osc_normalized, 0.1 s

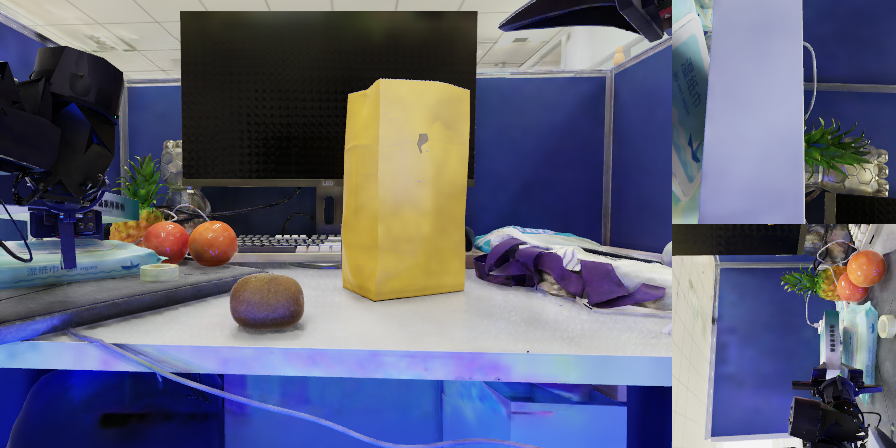R 189 -124 282, 80 60 -6, -5 -4 -100, 88. L 393 309 130, 79 60 -13, 12 6 99, 30. Camera -42 -12 117, 100 0 -4, 0 -100 0

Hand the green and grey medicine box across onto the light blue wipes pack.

[0.000, 0.000, 0.000, 0.000, 0.000, 0.000, -1.00, -0.006, 0.006, -0.015, 0.000, 0.000, 0.000, 1.00]
